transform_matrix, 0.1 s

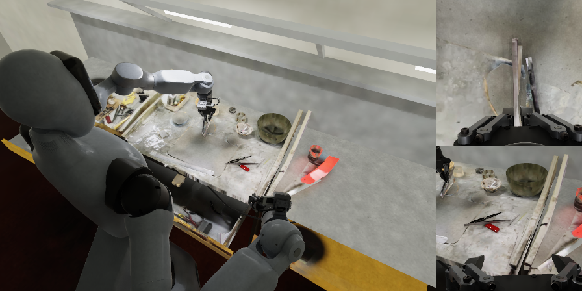R 298 -437 242, 73 33 -60, 41 -91 -1, 90. L 689 72 36, 16 6 -99, -35 94 0, 9. Camera -191 -534 1009, 57 35 -74, 52 -85 0
right matrix: 0.553 0.406 0.727 0.298 0.238 -0.914 0.330 -0.437 0.798 -0.010 -0.602 0.242; gripper: 0.090
left matrix: -0.923 -0.351 0.159 0.689 -0.347 0.936 0.058 0.072 -0.169 -0.002 -0.986 0.036; gripper: 0.009

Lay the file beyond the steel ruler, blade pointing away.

left matrix: -0.920 -0.356 0.163 0.691 -0.352 0.934 0.056 0.074 -0.172 -0.006 -0.985 0.065; gripper: 0.000
